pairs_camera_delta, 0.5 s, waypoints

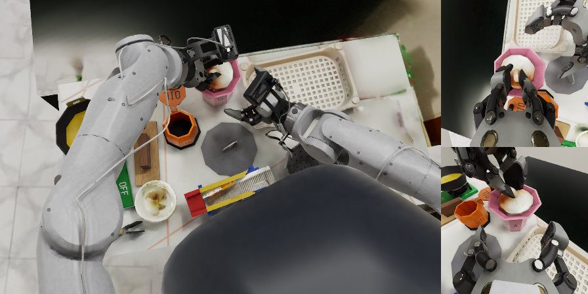R 43 -137 960, -78 -47 42, 57 -80 17, 118. L -14 -178 936, 53 -14 84, 32 95 -4, 12. Camera 1011, 0 -21 -98

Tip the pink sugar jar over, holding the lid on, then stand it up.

R: position x=-14 y=-7 z=+13 rotation rx=+0.0 ry=+0.0 rz=-0.1 grip=+1 | L: position x=-1 y=+2 z=+3 rotation rx=-0.4 ry=-0.3 rz=+0.1 grip=-12
